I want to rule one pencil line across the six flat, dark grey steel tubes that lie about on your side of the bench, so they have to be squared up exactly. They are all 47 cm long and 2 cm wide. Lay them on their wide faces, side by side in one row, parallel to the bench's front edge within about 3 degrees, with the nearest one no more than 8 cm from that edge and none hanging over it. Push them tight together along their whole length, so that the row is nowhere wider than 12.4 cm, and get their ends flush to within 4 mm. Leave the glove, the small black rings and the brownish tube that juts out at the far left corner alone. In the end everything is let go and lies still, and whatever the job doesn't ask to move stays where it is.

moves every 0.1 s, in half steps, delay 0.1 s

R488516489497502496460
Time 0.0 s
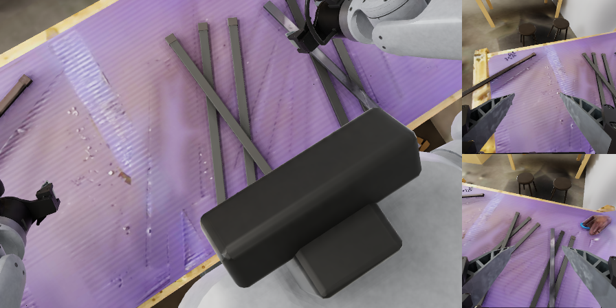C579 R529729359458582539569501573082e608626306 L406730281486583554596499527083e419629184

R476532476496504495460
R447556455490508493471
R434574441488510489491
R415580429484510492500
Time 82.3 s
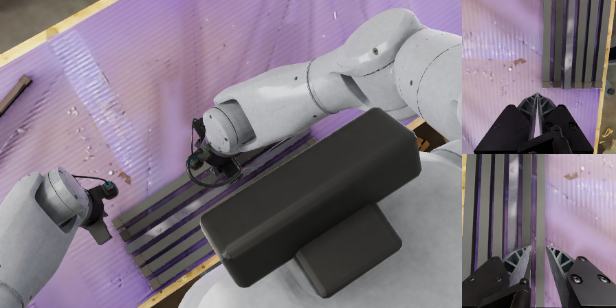C579 R484778301476596490445495584026e548654308 L430769275507600505555500416000e422646220

R618498572505502487500
R619500570504500488500
R620500573504502488500
R621500571504502488500
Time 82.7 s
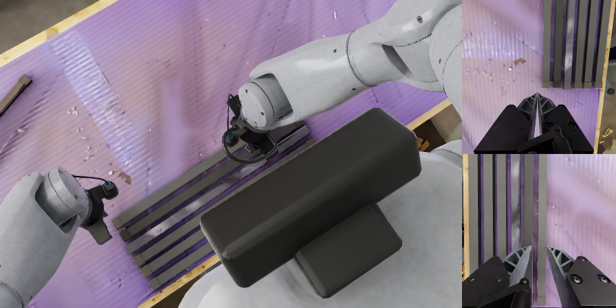C579 R505777313482598492445497584026e560649315 L430769275507600505555500416000e422646220

R619500570504502488500
R619500570504502488500
R606508561504500488500
R593518555505500491500
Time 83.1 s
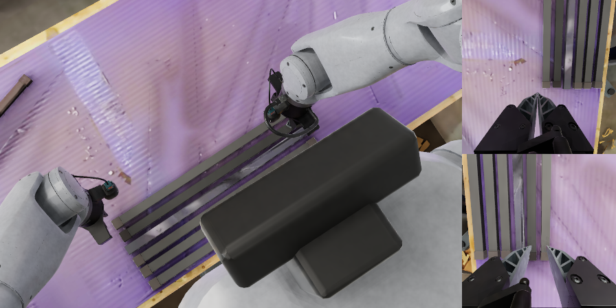C579 R527777325489599494445499584026e569645318 L430769275507600505555500416000e422646220

R553530532503502495500
R530540511
R504536493
R497526492
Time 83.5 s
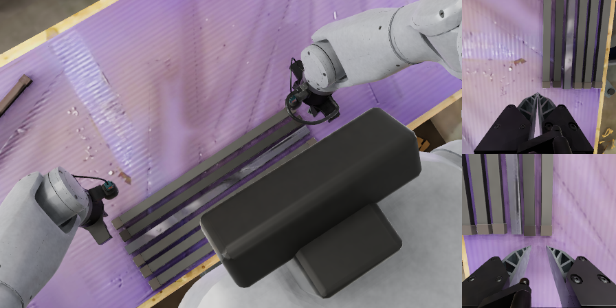C579 R537783332492600496446500584026e568647316 L430769275507600505555500416000e422646220

R498516495
R498510495
R498506495
R497502496
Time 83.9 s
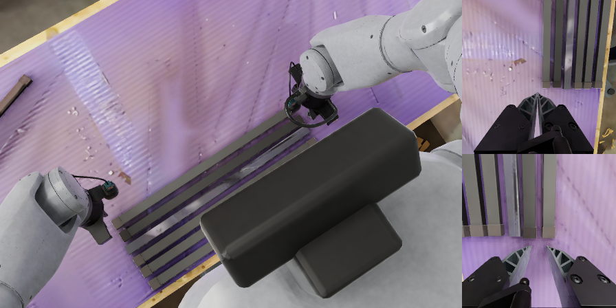C579 R537786331493600496446500584026e565650314 L430769275507600505555500416000e422646220

R497502496
R499502497
R500500496
R500500496
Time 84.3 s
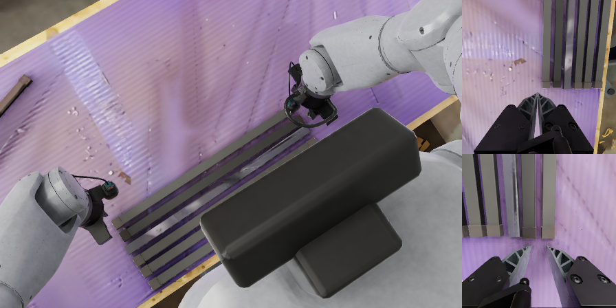C579 R536786331493600495446500584026e565650314 L430769275507600505555500416000e422646220

hold
hold
hold
R499500497
R496500495
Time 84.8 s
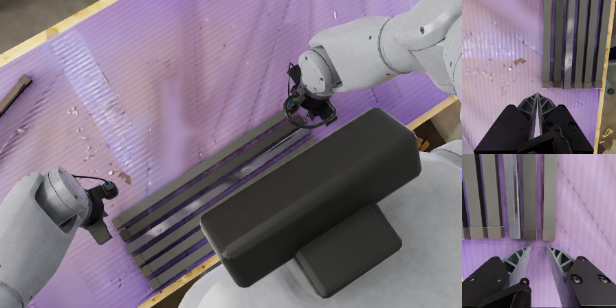C579 R536786331492600495445500584026e565650314 L430769275507600505555500416000e422646220

R490500493
R488500494
R486500493
R488500494
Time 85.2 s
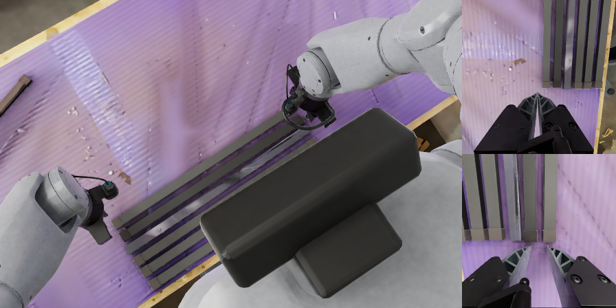C579 R535786330493600495446500584026e564650314 L430769275507600505555500416000e422646220

R491500495
R492500498
R492500498
R494500499
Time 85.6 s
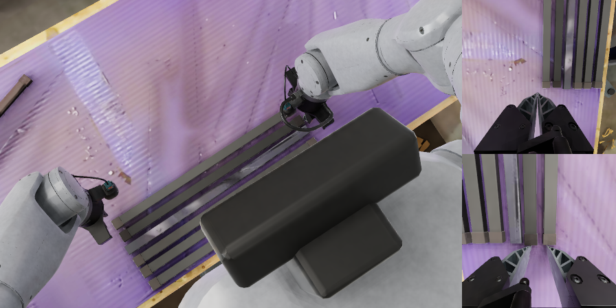C579 R534786329493600495446500584026e564650314 L430769275507600505555500416000e422647220

R496500500
R496500500
R495500497
R495500497
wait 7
R505498503 L506506505
R512496508 L512512508
R511484510500500500475 L517520511
R509474514501500498475 L518526509
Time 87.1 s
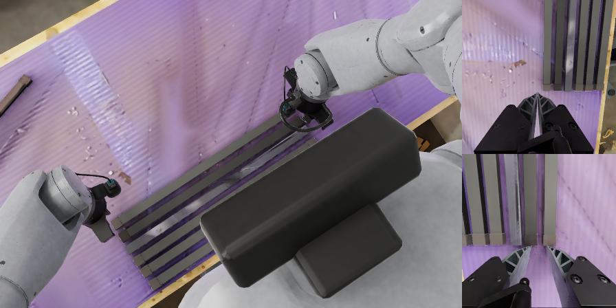C579 R534785329492600495446500584019e565650314 L431770276507600505555500417000e424648221

R493470519503500499487 L515532506
R479472523 L510534503
R466484523504498502500 L503536499
R458494525 L501536498
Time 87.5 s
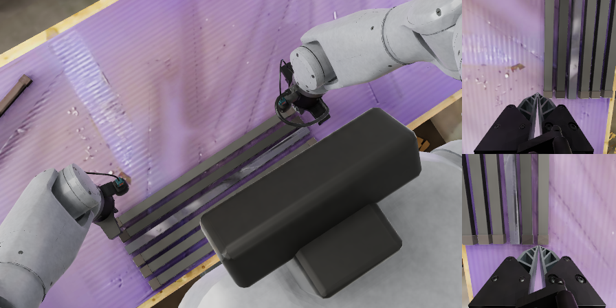C579 R531781331492600495446500584000e566647317 L434776277508600506555501416000e428651225

R459508519504500502500 L501536498
R459518515 L501536498
R478526507 L501530498
R494530499 L501524498
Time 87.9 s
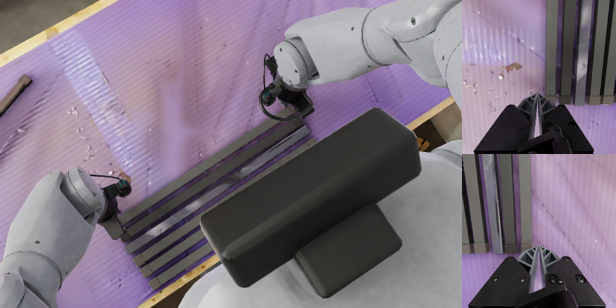C579 R523782335490600497446497584000e560649315 L434783277508600506555500416000e434654230

R504522497 L501516498
R504514497 L501510498
R510506489 L506506488
R516502481 L513502480
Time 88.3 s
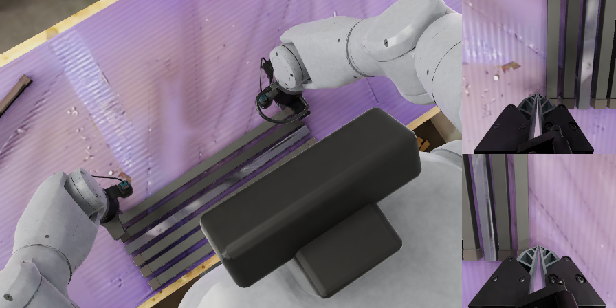C579 R522786334490599497446497584000e555653312 L434786277507600505555501417000e437656232

R529502474 L518502469
R536502474 L519500467
R538502470498500495500 L524500463
R537502467 L524502463
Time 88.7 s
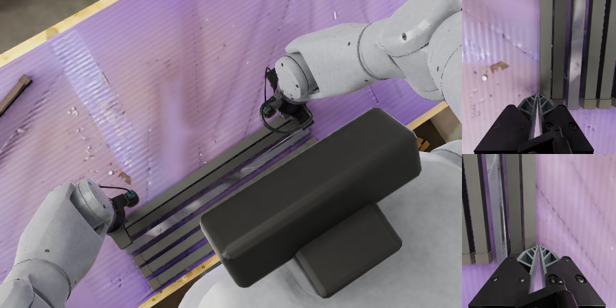C579 R524786329490599497446497584000e560652313 L437786272507600506555501417000e435656227

R534502468 L525502461
R538502466497498496500 L525502461
R538502470 L522502466
R533502474 L518502469
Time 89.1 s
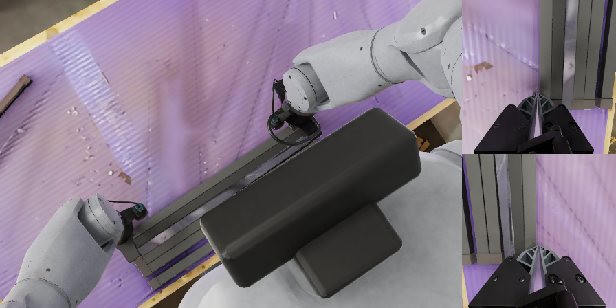C579 R528786323491600496446498584000e564651313 L441786267507600506555501416000e433655222

R529502483 L514500478
R525504486 L510500480
R521504495 L506502488
R518502496 L505502491
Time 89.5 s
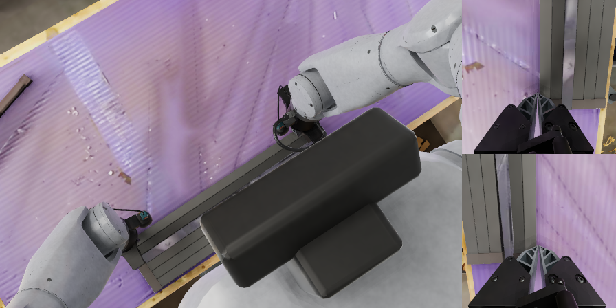C579 R530786320491599496446499584000e567650313 L443786263507600506555501416000e433655219

R517502498 L504502493
R517502498 L503502495
R516502499 L503502495
R516502499 L503502495
R516504499 L503502495
R516504499 L503502495
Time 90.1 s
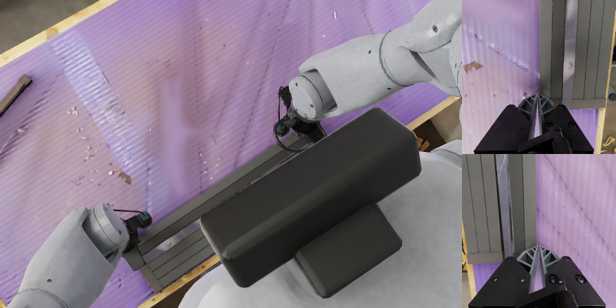C579 R531786319491600496446499584000e567650313 L443786263507600506555501416000e433655219

R512502499 L503502495
R510502498 L502500496
R510502498
R510502498
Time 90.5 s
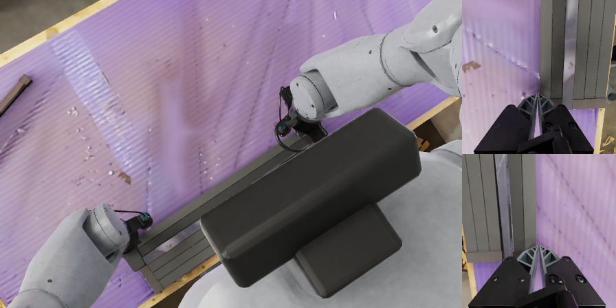C579 R531786319492600496446499584000e567650313 L443786262507600505555501416000e433655219

R510502498
R510502498
R507500499
R504500500
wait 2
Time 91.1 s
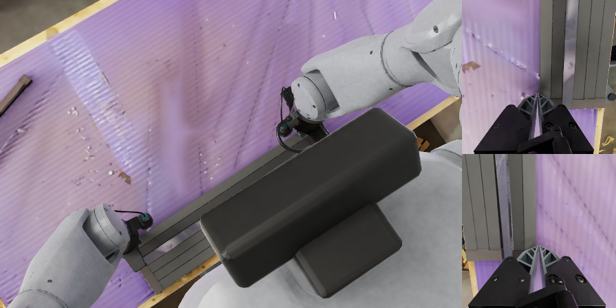C579 R532786319492600496446499584000e567650313 L444786262507600505555500416000e433655219

R500496504 L495496504
R495490509 L493492510
R497466519 L486468511
R496446525 L480446512
R503424533502500501540 L476426508502500501540
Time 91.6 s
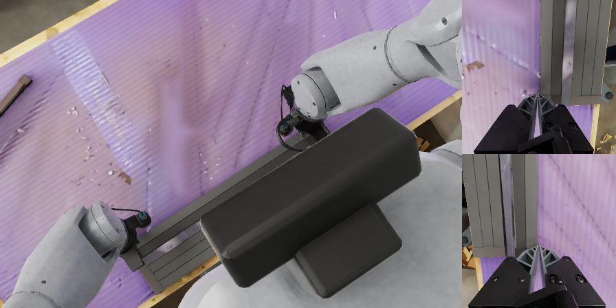C579 R533782319493600495445501584000e570648315 L443782262508600504555499416000e430653217

R509414531502500501540 L475414505502500501540
R507422530502502501540 L478424504502502501540
R505436525502502501530 L479440505502500501530
R502460519501500503517 L487462507503500499517
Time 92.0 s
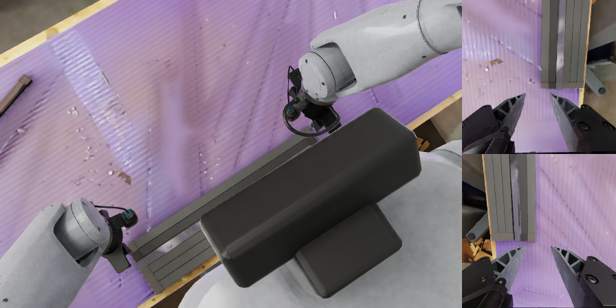C579 R535768323494600494446501584048e579638321 L439768261507600504555499416048e421645211

R499476515501500503507 L489476508503500499507
R496488512 L495488506
R493492510 L495494509
R494496508 L496498507
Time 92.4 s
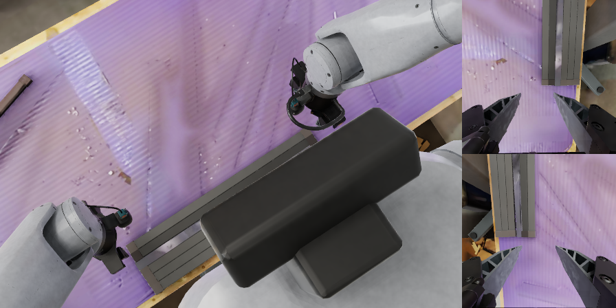C579 R535764324493600494446501584059e582635323 L438764261508600504554499416059e419642209

R494496508 L496498507
R494496508 L496498507
R494496508 L496498507
R494496508 L496498507
R494498508 L497500505
R495498506 L498500504
R497498505
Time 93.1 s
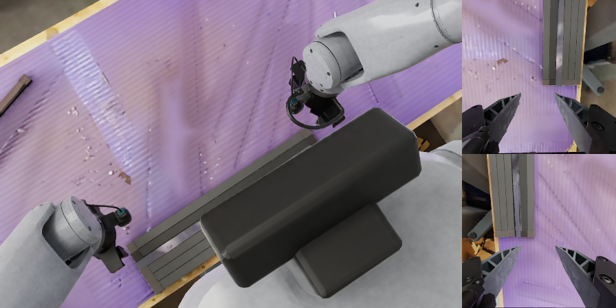C579 R535764325493600494446501584059e582634323 L437764262508600504555499416059e419642209

R495498504
R496500503
R496500503
R496500503
R496500503
R496498503
R496498500
R497498501
R496500503
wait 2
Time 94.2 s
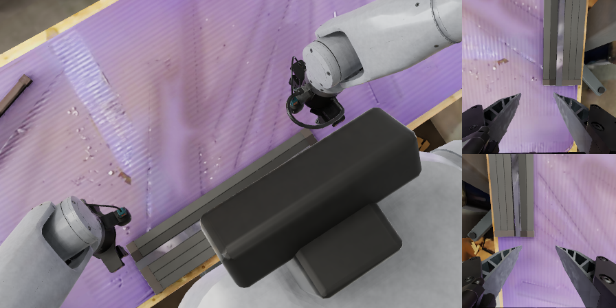C579 R535764325493600494446501584059e582634323 L437764262508600505555500416059e419642209

hold
hold
hold
hold
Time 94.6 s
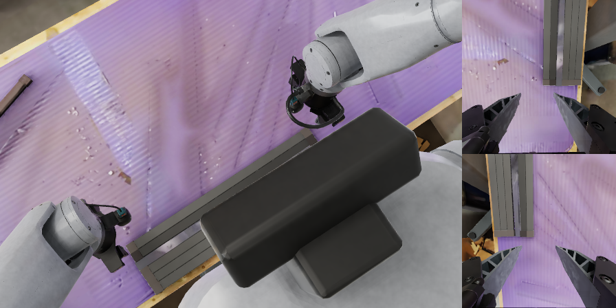C579 R535764325493600494446501584059e582634323 L437764262508600505555500416059e419642209

hold
hold
hold
hold
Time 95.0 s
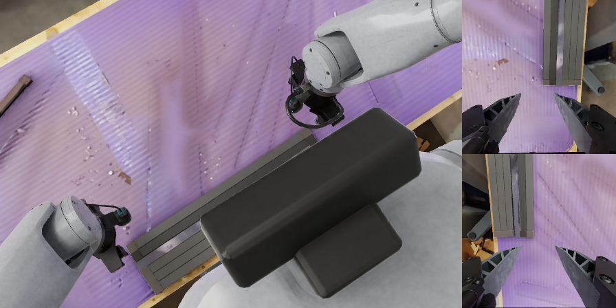C579 R535764325493600494446501584059e582634323 L437764262508600505555500416059e419642209

hold
hold
hold
hold
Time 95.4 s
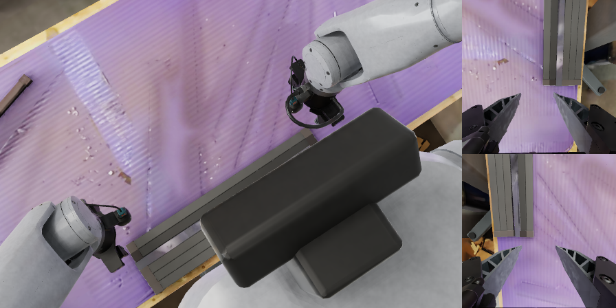C579 R535764325493600495446501584059e582634323 L437764262508600505555500416059e419642209

done
